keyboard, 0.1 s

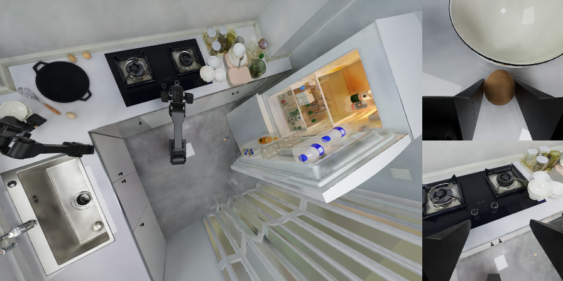R 0 835 362, -1 66 75, 100 -1 3, 86. L -903 1091 158, -40 83 39, 69 0 72, 40. Camera 1115, 26 96 7, 97 -26 0

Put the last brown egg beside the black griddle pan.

L> d5 r14 s7 q1 x5
